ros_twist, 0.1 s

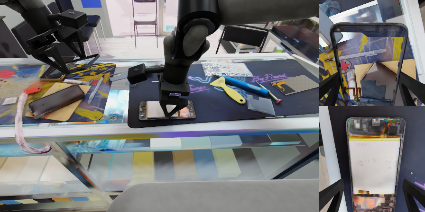R 375 33 38, 0 14 -99, 100 3 0, 77. L 454 289 121, -10 -33 -94, -96 27 1, 75. Base. Camera 65 62 356, 68 -1 -73, -2 -100 0

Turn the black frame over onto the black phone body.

right_twist: {linear: {x: -0.001, y: 0.002, z: 0.096}, angular: {x: -0.41, y: 0.04, z: 0.04}}
right_gripper: {position: 0.086}
left_twist: {linear: {x: 0.000, y: 0.000, z: 0.000}, angular: {x: 0.00, y: 0.00, z: 0.00}}
left_gripper: {position: 0.069}
cmd_vel: {linear: {x: 0.000, y: 0.000}, angular: {z: 0.00}}
